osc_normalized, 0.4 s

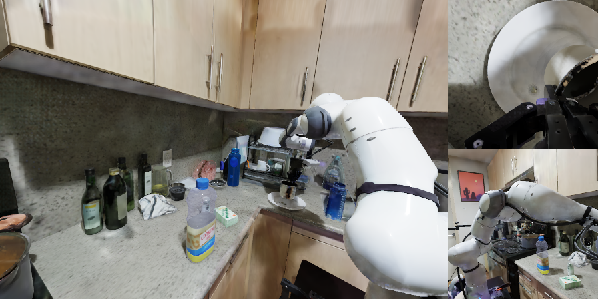R 327 -612 119, 2 9 -100, 30 95 9, 3. Camera 146 380 468, 58 -80 -17, -80 -59 7

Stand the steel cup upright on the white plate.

[0.002, -0.007, -0.009, 0.000, 0.000, 0.000, 1.00]
